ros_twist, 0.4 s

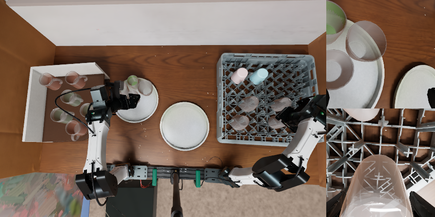R 282 -503 165, 11 -12 -99, -69 -72 1, 55. L 373 222 201, 53 -48 -70, -12 -86 50, 88. Camera 146 7 1042, 20 7 -98, 3 -100 -6

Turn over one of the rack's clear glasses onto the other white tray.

right_twist: {linear: {x: -0.010, y: 0.126, z: 0.132}, angular: {x: 0.15, y: -0.06, z: 0.06}}
right_gripper: {position: 0.045}
left_twist: {linear: {x: -0.088, y: -0.090, z: 0.048}, angular: {x: -1.31, y: 0.17, z: -0.08}}
left_gripper: {position: 0.089}
